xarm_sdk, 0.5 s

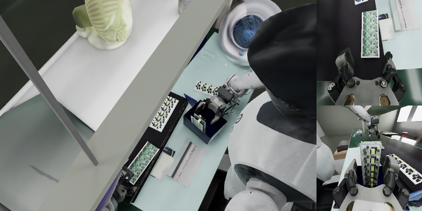R 249 -131 145, 27 96 8, 96 -27 1, 79. L 403 241 101, 2 -80 -60, -98 9 -16, 88. Camera 169 409 1187, 23 -42 -88, -87 -49 0
right.set_servo_cartesian([248.8, -130.9, 145.0, 7.1, -85.2, -112.7])
right.set_gripper_position(558)
left.set_servo_cartesian([402.6, 241.0, 101.2, -165.3, -51.3, -106.9])
left.set_gripper_position(620)

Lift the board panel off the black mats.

right.set_servo_cartesian([239.3, -165.1, 147.0, 6.3, -85.5, -112.0])
right.set_gripper_position(566)
left.set_servo_cartesian([402.5, 241.1, 101.1, -165.2, -51.3, -106.9])
left.set_gripper_position(625)
